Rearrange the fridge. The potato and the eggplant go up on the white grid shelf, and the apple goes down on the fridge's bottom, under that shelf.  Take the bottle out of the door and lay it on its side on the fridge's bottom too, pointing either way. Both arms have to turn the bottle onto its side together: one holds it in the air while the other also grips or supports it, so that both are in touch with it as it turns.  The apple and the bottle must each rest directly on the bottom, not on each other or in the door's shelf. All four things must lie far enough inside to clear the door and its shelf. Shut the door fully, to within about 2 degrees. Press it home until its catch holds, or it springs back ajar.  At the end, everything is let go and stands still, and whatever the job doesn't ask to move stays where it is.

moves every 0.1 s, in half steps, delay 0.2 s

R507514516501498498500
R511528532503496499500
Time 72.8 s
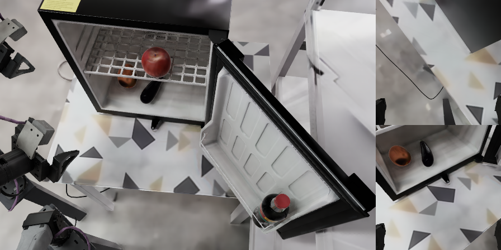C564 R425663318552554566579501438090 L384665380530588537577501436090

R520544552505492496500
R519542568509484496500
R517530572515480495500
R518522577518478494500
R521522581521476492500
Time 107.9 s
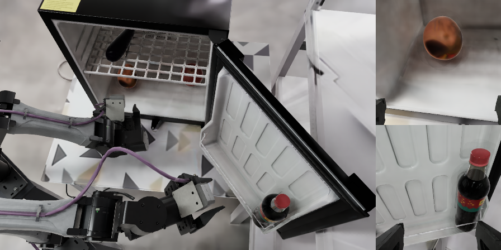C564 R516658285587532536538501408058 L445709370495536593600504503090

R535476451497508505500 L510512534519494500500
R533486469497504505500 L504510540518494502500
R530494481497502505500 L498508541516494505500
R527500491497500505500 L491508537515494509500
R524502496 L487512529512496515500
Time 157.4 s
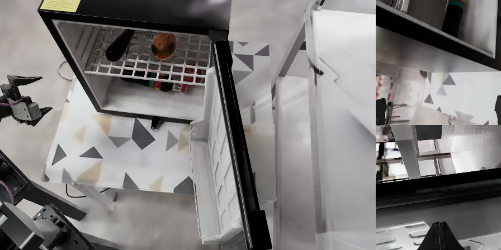C564 R513687245585514550486599496000 L397681364568539562509580440089

R556462492508472498500
R559458499508472498500
R562456503508470498500
R563456508510470499500
R563458516510470499500
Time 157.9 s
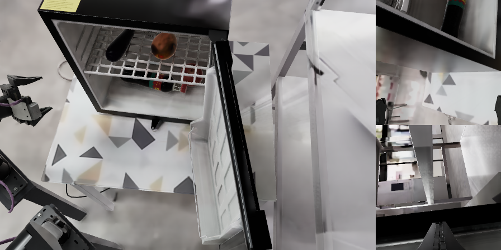C564 R526679239578509561491600496000 L397681364568539562509580440089

R564460518511470502500
R562460517511470502500
R562458524510470504500
R562460533510470504500
R555466536510474506500
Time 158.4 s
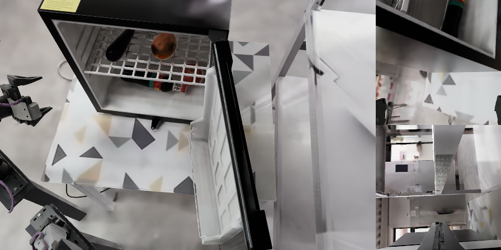C564 R542671239568504573498600497000 L397681364568539562509580440089

R549472554510476506500
R544476565509478508500
R529484553507482507500
R521486565504488505500
R514492572503492507500
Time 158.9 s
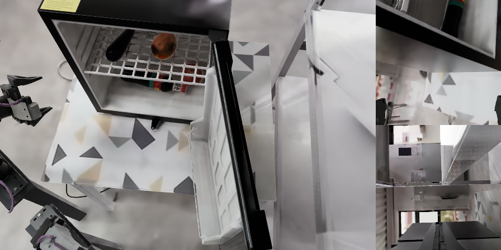C564 R553664246558500582500600499000 L397681364568539562509580440089

R512494561
R498494564
R483492562
R456480545
R437452534496504491500
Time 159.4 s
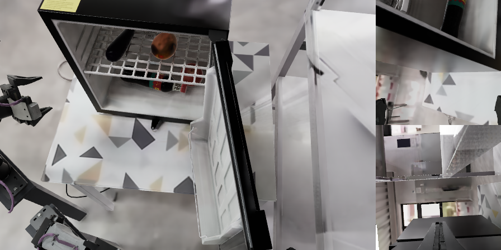C564 R556667258552501585495600502000 L397681364568539562509580440089

R419432513494504482500
R411428496494506480500
R419438490493504481500
R418452485495508485500
R411460492496508488500
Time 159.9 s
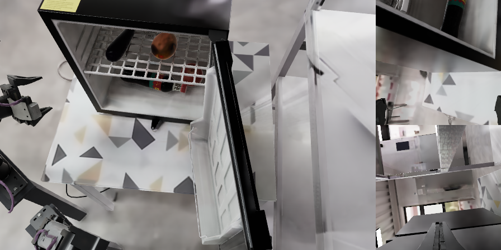C564 R544668263554502584492600503000 L397681364568539562509580440089

R409464503495506490500
R408458512495504490500
R409456519494502487500
R410462517494502487500
R409468519495502490500
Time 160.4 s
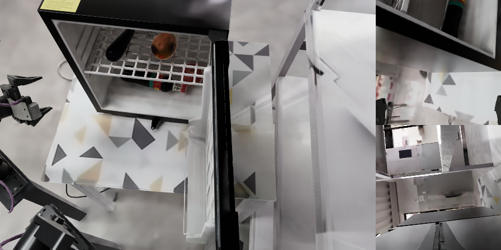C564 R528667261560501580492600504000 L397681364568539562509580440089

R409470519495502490500
R411472518495502492500
R413472524495500492500
R411474530495500492500
R415480532495500492500
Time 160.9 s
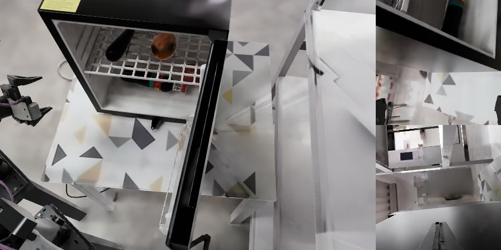C564 R510664264563501577495600503000 L397681364568539562509580440089

R413484538496498495500
R415484539496498495500
R419488539
R418492541
R419496544
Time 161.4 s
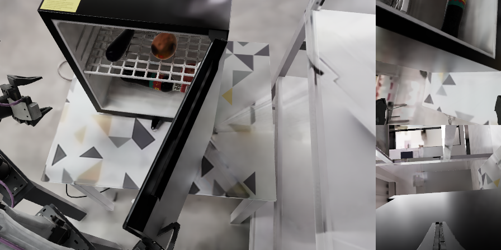C564 R494662270565500576498600502000 L397681364568539562509580440089

R423498542
R424498547501492503500
R427500554501490503500
R431504554502490504500
R433506560504488505500
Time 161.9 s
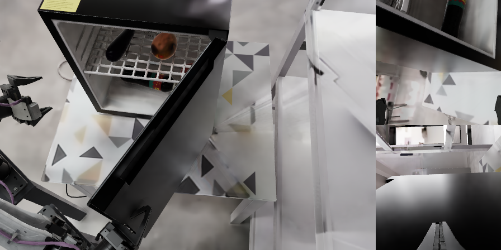C564 R479660278564500577500600500000 L397681364568539562509580440089

R431506566503486507500
R437504564505484508500
R437504564504484509500
R437510564504484509500
R441510562504488512500
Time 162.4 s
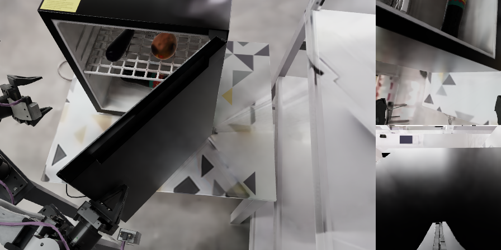C564 R465659290558499582503600499000 L397681364568539562509580440089

R443514561504486512500
R448514562503486511500
R452514559503486511500
R454512563501482510500
R457512565501480510500
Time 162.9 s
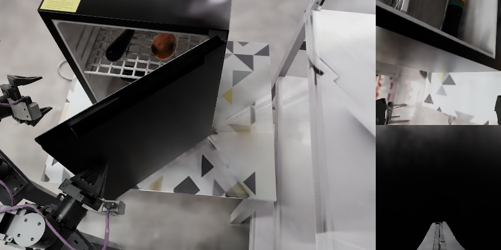C564 R452659304545499589504600500000 L397681364568539562509580440089

R464512558500482507500
R468508560500480504500
R470506564498480503500
R477504556499482502500
R484500561500484500500
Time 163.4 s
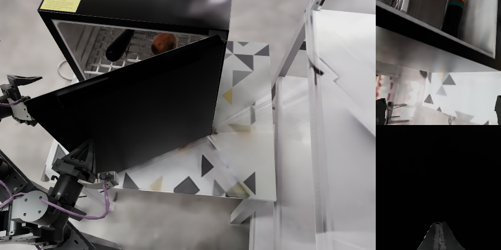C564 R442660318526499597500600501000 L397681364568539562509580440089

R485492566500484496500
R483488569501484494500
R485482573505486491500
R489470575507490488500
R492462575510492487500
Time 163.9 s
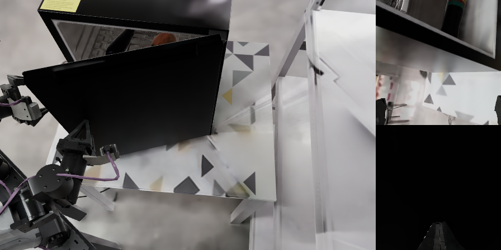C564 R436664333508504600493600496000 L397681364568539562509580440089

R495454577511494486500
R500448580514498485500
R500446575514500485500
R503448568516502486500
R506450555515504488500
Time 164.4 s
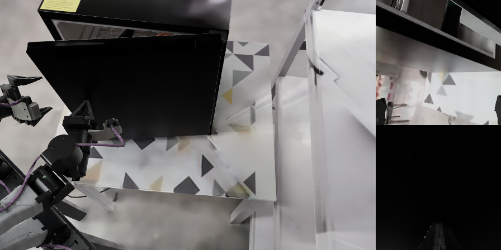C564 R433667350498507600493600493000 L397681364568539562509580440089

R505446545515504488500
R506448539514504490500
R505452534512504491500
R503456530512504491500
R505456526512504491500
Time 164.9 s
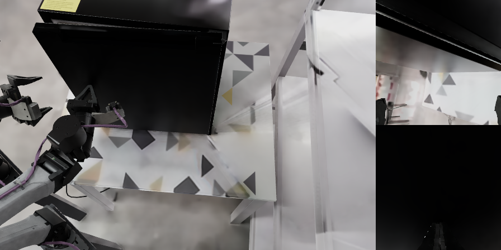C564 R433667360497506600495600494000 L397681364568539562509580440089

R505458522511504493500
R503458518511502493500
R502460520509500494500
R500462523509500494500
R500462519509500494500
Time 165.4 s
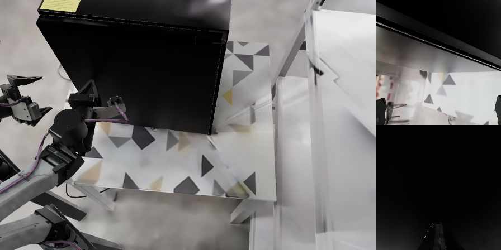C564 R434666364499505600496600495000 L397681364568539562509580440089

R499462516509500494500
R499462516509500494500
R499462516509500494500
R499462516509500494500
R499462516509500494500
R499462516509500494500
R499462516509500494500
R499462516509500494500
R499462516509500494500
R499462516509500494500
R499462516509500494500
R499462516509500494500
R499462516509500494500
R500500500500500500500
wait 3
R499496486
R499492467
R497486449500500500540
R496478439500498500540
R491478443500496500540
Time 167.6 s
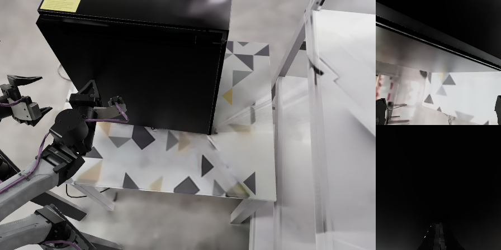C564 R435666363500505600495600495007 L397681364568539562509580440089

R489494460497494501540
R487506468493494503540
R487508471493494503524
R490504470496496502508
R489498472
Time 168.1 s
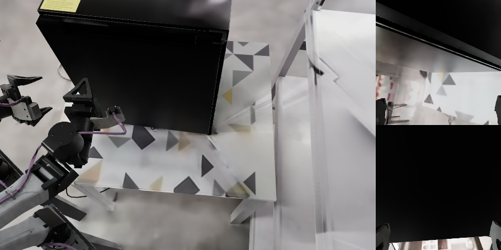C564 R436662354501504600496600496085 L397681364568539562509580440089

R489500477
R489500477
R491498476
R490500478
R491500485
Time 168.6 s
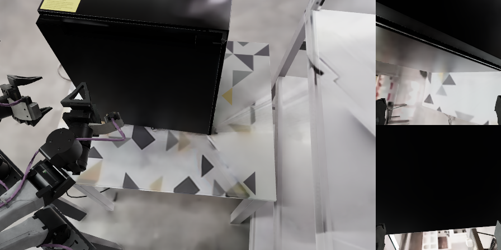C564 R436661350501504600496600496089 L397681364568539562509580440089

R489502491
R490504494
R493502493
R493502493
R494500494
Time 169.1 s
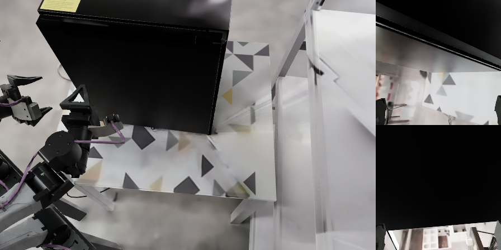C564 R435661348500504600495600496089 L397681364568539562509580440089

R495500497
hold
hold
hold
hold
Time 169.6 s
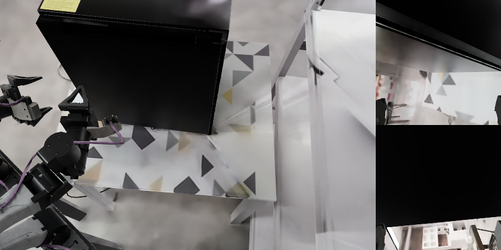C564 R434661348499505600495600495089 L397681364568539562509580440089

hold
hold
hold
hold
hold
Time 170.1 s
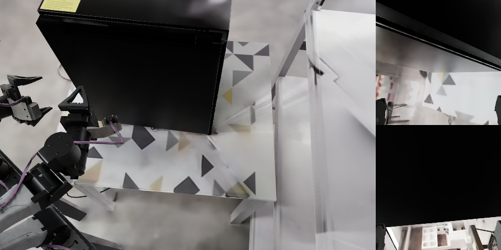C564 R434661348499505600495600495089 L397681364568539562509580440089

hold
hold
hold
hold
hold
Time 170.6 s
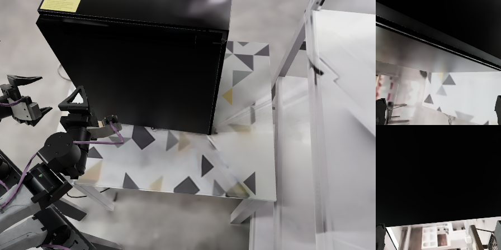C564 R434661348499505600495600495089 L397681364568539562509580440089

hold
hold
hold
hold
hold
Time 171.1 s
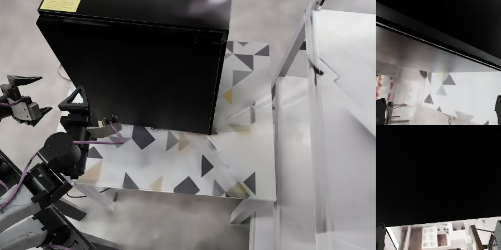C564 R434661348499505600495600495089 L397681364568539562509580440089

done
